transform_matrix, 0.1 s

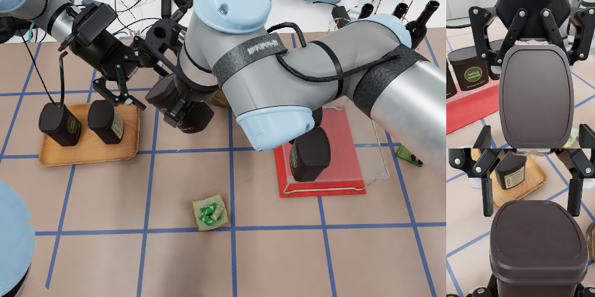R 510 95 314, 20 34 -92, 86 -50 0, 65. L 543 150 315, -44 -75 -50, -86 50 1, 87. Camera 183 1 804, 42 3 -91, -1 -100 -4
right matrix: 0.464 0.864 0.197 0.510 0.794 -0.504 0.340 0.095 0.393 -0.001 -0.919 0.314; gripper: 0.065
left matrix: -0.246 -0.864 -0.439 0.543 -0.431 0.503 -0.749 0.150 0.868 0.005 -0.496 0.315; gripper: 0.087

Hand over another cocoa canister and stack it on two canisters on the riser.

right matrix: 0.464 0.863 0.199 0.508 0.793 -0.505 0.342 0.091 0.396 -0.001 -0.918 0.319; gripper: 0.025
